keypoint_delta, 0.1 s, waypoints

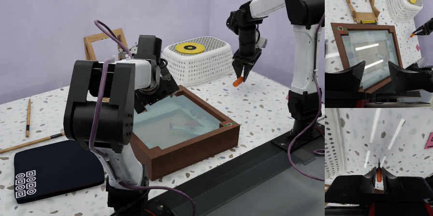R 295 591 1229, 14 96 22, 82 1 -58, 20. L -18 501 897, 2 58 81, 86 -42 28, 75. Camera 654, 0 51 86, 100 0 0

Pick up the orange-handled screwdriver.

R484490478490504475460505501 L500497501481524482526485510
